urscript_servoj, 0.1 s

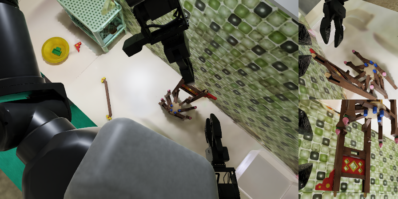R joints -1 -91 56 -148 44 27 -12, 339 -126 222, 71 63 -30, 19 24 95, 49. L joints 62 126 77 -111 -40 -58 -7, 355 29 360, -3 -66 -75, 70 52 -48, 16. Camera 160 37 851, 11 10 -99, 67 -74 0
servoj([-0.0187, -1.5852, 0.9833, -2.5865, 0.7608, 0.4782, -0.2096]) # right
rq_move(118) # right
servoj([1.0865, 2.1933, 1.3487, -1.9334, -0.7057, -1.0167, -0.1284]) # left
rq_move(212) # left

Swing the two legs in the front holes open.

servoj([-0.0639, -1.5246, 0.9357, -2.4117, 0.7880, 0.2126, -0.1184]) # right
rq_move(220) # right
servoj([1.1239, 2.0297, 1.2510, -1.9074, -0.5117, -1.0686, -0.1453]) # left
rq_move(230) # left
